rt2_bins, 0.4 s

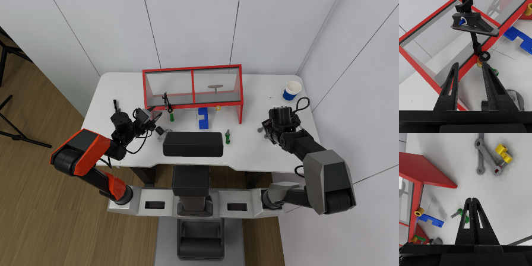R 254 -290 129, 63 3 -78, -65 -52 -55, 0. L 310 178 161, 83 -55 -13, -55 -74 -37, 33. Camera -194 -37 892, 48 3 -87, 4 -100 -2

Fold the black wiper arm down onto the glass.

0 128 128 128 128 128 128 255 132 112 125 92 155 144 174
